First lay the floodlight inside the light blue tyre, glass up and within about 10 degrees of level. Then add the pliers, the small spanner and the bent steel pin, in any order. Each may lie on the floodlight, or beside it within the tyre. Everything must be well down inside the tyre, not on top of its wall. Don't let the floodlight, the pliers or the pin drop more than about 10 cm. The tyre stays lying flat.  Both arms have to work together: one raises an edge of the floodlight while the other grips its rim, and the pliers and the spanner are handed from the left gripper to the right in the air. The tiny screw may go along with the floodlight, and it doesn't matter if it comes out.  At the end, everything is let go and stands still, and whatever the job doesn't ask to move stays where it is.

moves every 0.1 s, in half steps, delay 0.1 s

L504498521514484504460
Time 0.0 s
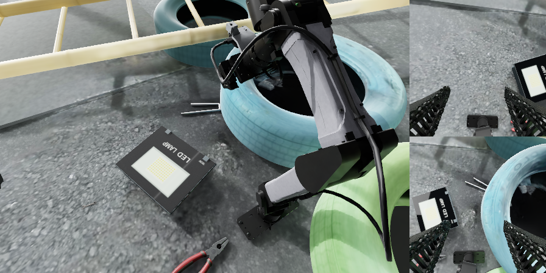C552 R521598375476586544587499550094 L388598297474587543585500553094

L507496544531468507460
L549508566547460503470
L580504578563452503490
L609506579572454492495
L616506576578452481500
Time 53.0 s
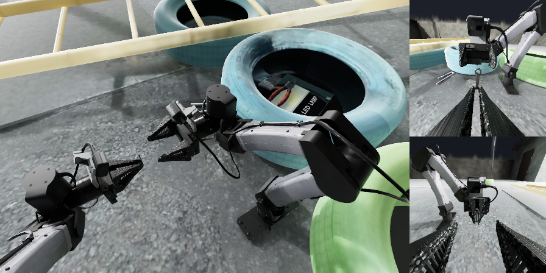C552 R466613328413501450450501587069 L459619323586501551551497414011

L501494498
L500494500
L500496500
hold
hold
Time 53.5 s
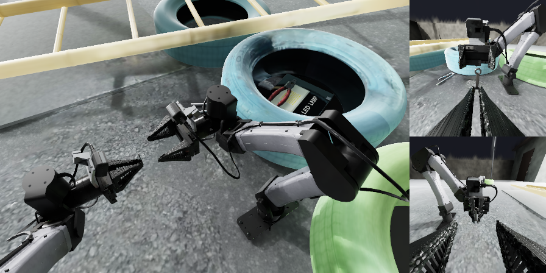C552 R466612328413501450450501587069 L459619323586501551551498414011

hold
R487500499500504500500
R474500496500508500500
R466500491500508500500
R459500494500510500500
R457500498500510500500
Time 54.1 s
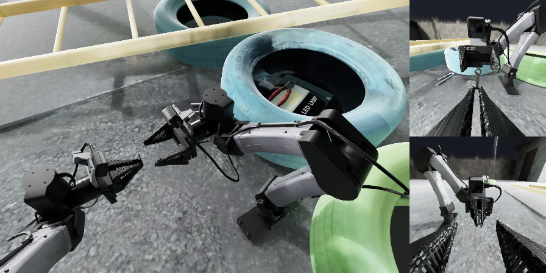C552 R463613324415501448448502585069 L459619323586501551551498414011

R455494497502510501500
R459488494503508502500
R463482492504504505500
R471482501504506505500
R478484510504508505500
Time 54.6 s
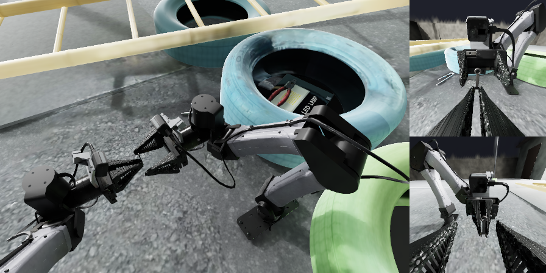C552 R459614319416502446446504584069 L459619323586501551551498414011

R482482515506508506500
R485480514506508506500
R485480514506508506500
R486480512506508506500
R488484512504506505500
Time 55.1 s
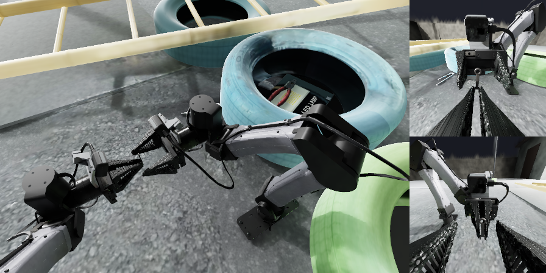C552 R457614320415502448448504585069 L459619323586501551551498414011

R493492508
R497498505
hold
hold
hold
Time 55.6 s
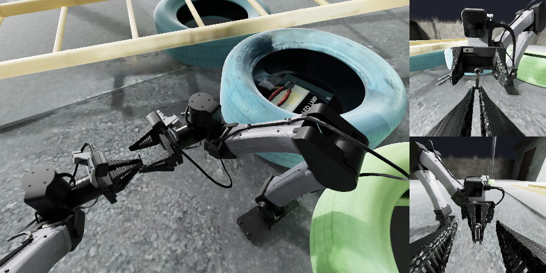C552 R456612321414501450450501586069 L459619323586501551551498414011

hold
R500500500500500500460
R500500500500500500460
R500500500500500500460
R500500500500500500470
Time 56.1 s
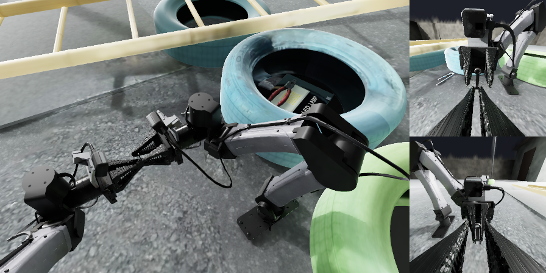C552 R456612321414501450450501586020 L459619323586501551551498414011

R500500500500500500480
R501500498500498500491
R501500498500498500491
R501500498500498500491
R504502493499496497491 L500500500500500500532
R506504490499492497491 L500500500500500500532
R528512507492496490491 L481500505500494500524
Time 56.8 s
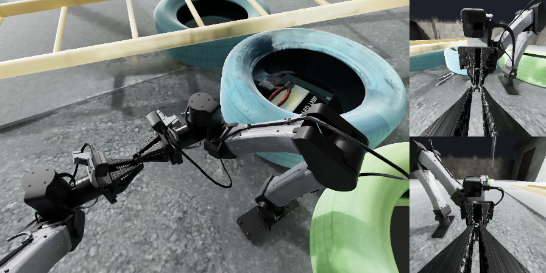C552 R456612321413501450450501587009 L459619322586501551551498414041

R552520526486500485491 L462500510500486500500
R565518574477526472491 L442500512500480500500
R572512606470552464491 L428500515500474500500
R584500629464572458491 L437500512500476500500
R588490645462584454491 L450500510500482500500
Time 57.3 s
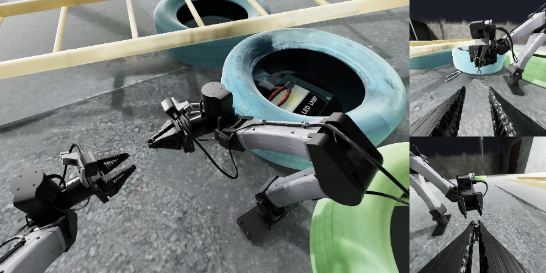C552 R466612337405508469470515594009 L450618325580501560560498420042

R602488658461590451491 L469502505500488500500
R614496654460592450491 L480504502500492500500
R630508642456590448491 L487504502
R641516630455590450491 L490502501
R652524620453588449491 L490502501
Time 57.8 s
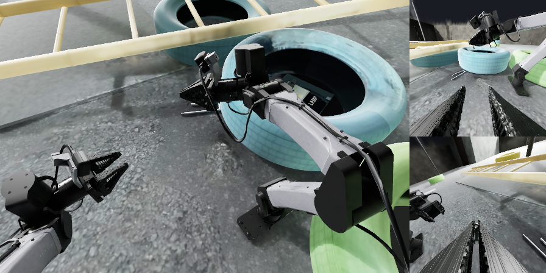C552 R487601372408530527535529589009 L448618325578500563563499422042

R660534614451588450491 L490504501
R673540600449586449491 L490504501
R681540587449586449491 L496504500
R691542567445584448491
R696544554443584447491
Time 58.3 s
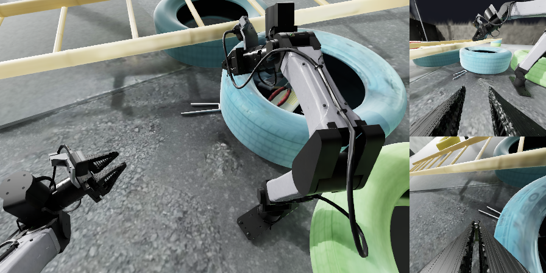C552 R519601397448563558584527547009 L446618325577500564564499423042

R702544536439584450491
R704544521435584450491
R700550512436586459491
R696554507438586468491
R676590502442588489491
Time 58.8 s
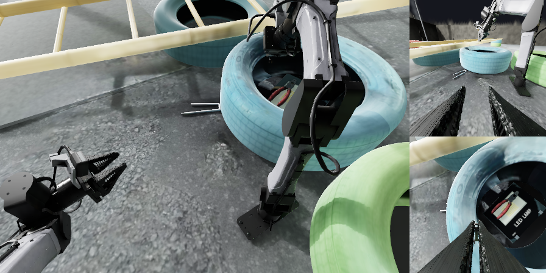C552 R557604412497587549600507494009 L446619325577501564564498423042

R657614502449588507492
R640642492451586520492
R630648493457584526491
R610640503466568522492
R592632513474554517492
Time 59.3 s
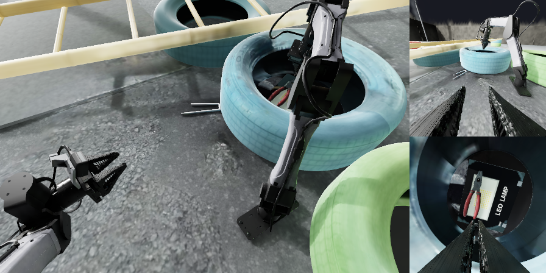C552 R586630417507597522584506446009 L446618325577500564564499423042

R558614520483532509492
R536600526491516504492
R519582516495508501492
R514578508496508500492
R505582484489508503492
